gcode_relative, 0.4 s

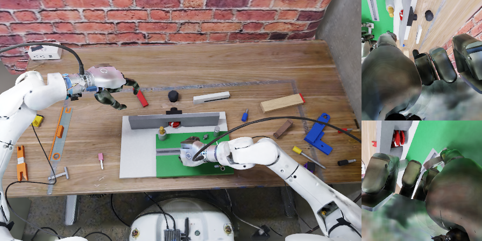R 434 -47 74, 27 -7 -96, -19 -98 2, 15, tips 44 -148 236, 44 -172 237, 32 -140 150, 53 -143 142, 67 -149 120. L 534 167 310, -8 -38 -92, 80 -57 17, 45, tips -9 140 240, -10 197 238, 4 149 142, 22 154 132, 41 162 118. Camera 0 22 1123, 48 -2 -88, -5 -100 0

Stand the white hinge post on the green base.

T1 G91 G1 X-0.1 Y-1.5 Z-9.3 A-0.3 B-0.2 C-0.4 S0.0
T2 G91 G1 X0.0 Y0.0 Z0.0 A0.0 B0.0 C0.0 S45.1
